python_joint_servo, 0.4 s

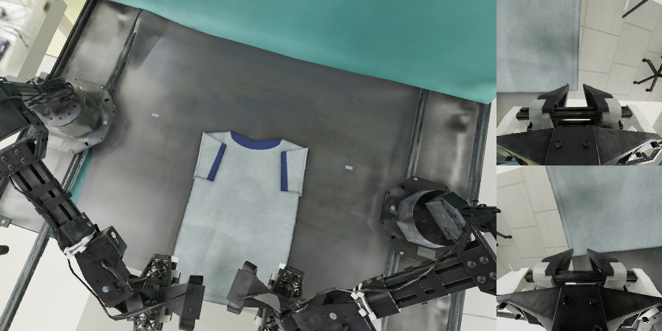R joints 44 13 20 -6 44 55, -282 -147 70, -10 21 -97, 99 -10 -12, 31. L joints -41 30 -4 7 48 -55, -336 59 72, -12 -27 -95, -98 -14 17, 31. Camera -167 -59 804, 22 6 -97, 29 -96 1
right.servo_j([0.766, 0.233, 0.350, -0.110, 0.760, 0.953])
right.gripper.move(0.031)
left.servo_j([-0.723, 0.520, -0.069, 0.118, 0.840, -0.960])
left.gripper.move(0.031)

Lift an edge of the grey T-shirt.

right.servo_j([0.810, 0.258, 0.354, -0.103, 0.675, 0.877])
right.gripper.move(0.032)
left.servo_j([-0.725, 0.543, -0.076, 0.111, 0.817, -0.922])
left.gripper.move(0.032)
